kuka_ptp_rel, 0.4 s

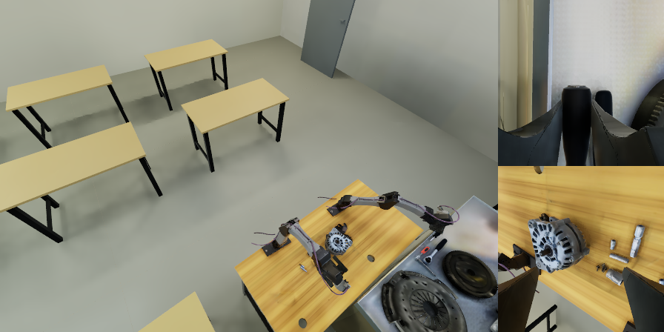R joints 5 98 100 -67 -36 13, 345 -173 252, 30 62 -73, 12 -78 -61, 86. L joints 34 147 140 -37 -24 -64, 526 704 114, 33 70 -63, 84 8 53, 26. Camera 456 -805 1641, -56 33 -76, 50 86 0

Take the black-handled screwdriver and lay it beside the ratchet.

R: GRIP(87.0)
L: PTP_REL {A1 0.00, A2 2.41, A3 2.23, A4 -0.28, A5 -0.01, A6 -0.05}
L: GRIP(0.0)
